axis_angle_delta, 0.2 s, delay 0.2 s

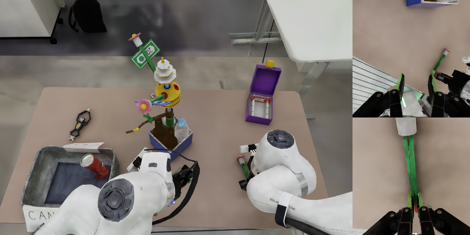R 273 -298 14, -12 -3 -99, 21 -98 0, 10. L 240 -33 211, 32 -37 -87, 58 -65 49, 46. Camera 28 -5 952, 51 -2 -86, -2 -100 0

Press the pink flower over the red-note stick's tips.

right position: -0.2 0.3 4.7; rotation: 0.55 0.36 0.75 2.0; gripper: 0.0
left rotation: 0.01 -1.00 -0.04 0.1; gripper: 4.5
